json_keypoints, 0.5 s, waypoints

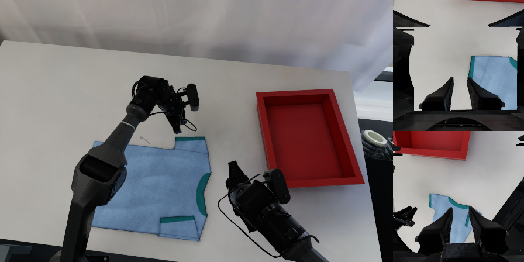R 238 -104 207, 27 0 -96, -89 -37 -25, 36. L 502 84 105, 14 -31 -94, -96 -28 -5, 31. Camera 76 -12 893, 43 5 -90, 11 -99 0
{"right": {"points": [205.5, -103.5, 322.2, 263.3, -93.6, 213.8, 213.3, -114.3, 199.7]}, "left": {"points": [485.2, 121.6, 217.6, 477.5, 77.2, 103.5, 526.5, 91.7, 106.0]}}

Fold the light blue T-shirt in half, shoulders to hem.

{"right": {"points": [202.2, -194.1, 323.3, 269.0, -205.9, 220.5, 217.3, -218.6, 203.5]}, "left": {"points": [485.1, 121.6, 217.6, 476.8, 77.0, 103.4, 527.3, 92.0, 106.0]}}
